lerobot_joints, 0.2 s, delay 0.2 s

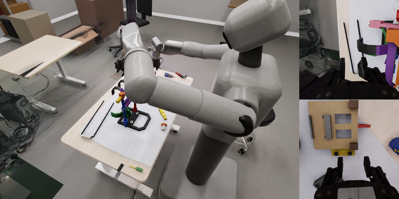R joints 59 37 -48 -48 126 46 -77, 562 -434 99, 16 -20 -97, -65 -76 5, 36. L joints -111 18 103 -79 -40 51 -45, 564 9 339, 48 -19 -86, -88 -2 -48, 27. Camera 95 614 844, 32 -65 -69, -90 -44 0
{"right_j1.pos": 59.0, "right_j2.pos": 36.8, "right_j3.pos": -47.9, "right_j4.pos": -48.0, "right_j5.pos": 125.5, "right_j6.pos": 45.5, "right_j7.pos": -76.6, "right_grip.pos": 52, "left_j1.pos": -110.8, "left_j2.pos": 17.6, "left_j3.pos": 103.4, "left_j4.pos": -79.4, "left_j5.pos": -40.1, "left_j6.pos": 51.1, "left_j7.pos": -44.6, "left_grip.pos": 39}

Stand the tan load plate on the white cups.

{"right_j1.pos": 59.2, "right_j2.pos": 36.4, "right_j3.pos": -48.8, "right_j4.pos": -46.1, "right_j5.pos": 124.0, "right_j6.pos": 45.5, "right_j7.pos": -74.2, "right_grip.pos": 53, "left_j1.pos": -110.8, "left_j2.pos": 17.6, "left_j3.pos": 103.4, "left_j4.pos": -79.4, "left_j5.pos": -40.1, "left_j6.pos": 51.1, "left_j7.pos": -44.6, "left_grip.pos": 39}
